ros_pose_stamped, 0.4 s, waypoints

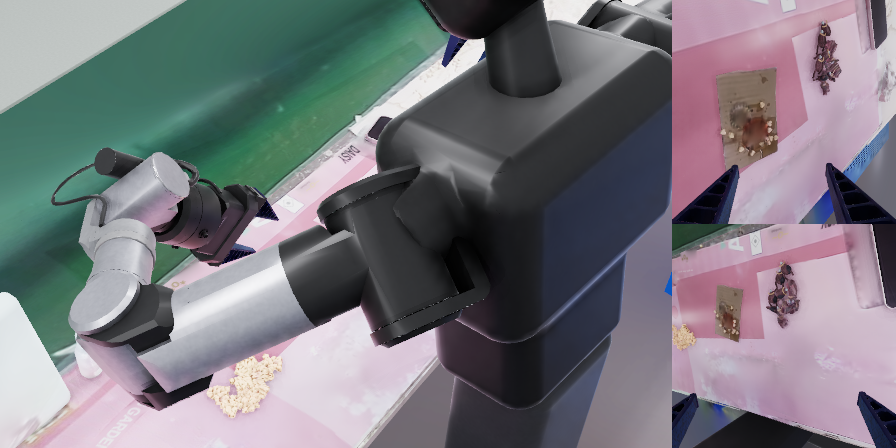R 333 -342 252, 20 57 -80, 0 -81 -58, 103. L 369 68 141, 5 -71 -71, -12 -71 70, 59. Camera -409 705 1162, 49 -51 -71, -72 -70 0
right_pose: {position: {x: 0.3326, y: -0.3424, z: 0.2518}, orientation: {x: -0.948, y: 0.031, z: -0.094, w: 0.303}}
right_gripper: {position: 0.1031}
left_pose: {position: {x: 0.3689, y: 0.0680, z: 0.1406}, orientation: {x: 0.923, y: -0.047, z: 0.045, w: 0.380}}
left_gripper: {position: 0.0591}

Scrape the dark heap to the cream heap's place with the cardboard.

right_pose: {position: {x: 0.3330, y: -0.3416, z: 0.2513}, orientation: {x: -0.948, y: 0.031, z: -0.093, w: 0.304}}
right_gripper: {position: 0.1034}
left_pose: {position: {x: 0.3661, y: 0.0652, z: 0.1846}, orientation: {x: 0.948, y: -0.072, z: 0.058, w: 0.303}}
left_gripper: {position: 0.0596}
